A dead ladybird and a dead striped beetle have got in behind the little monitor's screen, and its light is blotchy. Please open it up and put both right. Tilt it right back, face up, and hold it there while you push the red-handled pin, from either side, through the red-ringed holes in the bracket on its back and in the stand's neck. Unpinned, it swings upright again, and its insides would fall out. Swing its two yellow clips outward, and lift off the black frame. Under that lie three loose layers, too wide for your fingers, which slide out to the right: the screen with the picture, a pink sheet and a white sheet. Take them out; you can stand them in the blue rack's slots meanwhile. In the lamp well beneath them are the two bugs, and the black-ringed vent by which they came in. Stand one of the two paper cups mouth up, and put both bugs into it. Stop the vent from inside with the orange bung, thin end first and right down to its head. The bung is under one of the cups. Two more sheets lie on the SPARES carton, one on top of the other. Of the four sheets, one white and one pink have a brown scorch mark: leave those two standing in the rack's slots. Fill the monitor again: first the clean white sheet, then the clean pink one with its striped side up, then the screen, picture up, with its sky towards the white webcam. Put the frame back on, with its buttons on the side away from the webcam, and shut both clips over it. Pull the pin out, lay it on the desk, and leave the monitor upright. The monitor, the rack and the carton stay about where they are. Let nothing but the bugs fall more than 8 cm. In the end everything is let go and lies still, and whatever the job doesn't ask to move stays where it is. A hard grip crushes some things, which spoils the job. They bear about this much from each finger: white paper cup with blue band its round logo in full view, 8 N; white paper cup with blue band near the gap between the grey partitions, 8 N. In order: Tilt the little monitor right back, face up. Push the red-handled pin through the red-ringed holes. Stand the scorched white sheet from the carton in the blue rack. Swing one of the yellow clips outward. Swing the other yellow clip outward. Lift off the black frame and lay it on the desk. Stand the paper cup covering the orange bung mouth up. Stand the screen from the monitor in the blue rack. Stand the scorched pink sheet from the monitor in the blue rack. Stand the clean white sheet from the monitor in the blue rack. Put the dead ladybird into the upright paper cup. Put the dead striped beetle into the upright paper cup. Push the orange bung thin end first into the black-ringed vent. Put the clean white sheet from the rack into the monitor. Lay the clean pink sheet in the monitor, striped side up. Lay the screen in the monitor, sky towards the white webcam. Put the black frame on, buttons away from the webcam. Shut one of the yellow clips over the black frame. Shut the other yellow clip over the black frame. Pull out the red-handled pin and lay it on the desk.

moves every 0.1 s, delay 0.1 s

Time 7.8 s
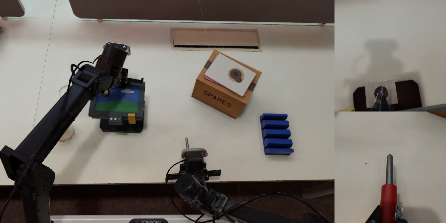C566 R530730312492557582600501509016 L472700371511582557599499483000

L500502499
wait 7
R495498509500491501490
R491495517500483501490
R486492522502478501490
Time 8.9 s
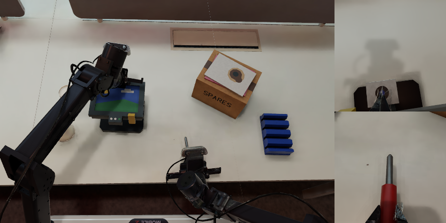C566 R530730314487557581599502515016 L472700371511582557599499483000

R484491522502476500490
R484492521502476500490
R483491521503476501490
R483490522503476502490
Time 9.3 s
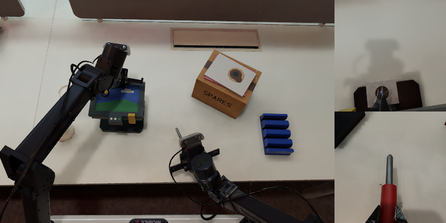C566 R525727323463557574590503543016 L472700371511582557599499483000

R483489522503476501490
R483489521503475501490
R484490520503475501490
R485492518502475501490
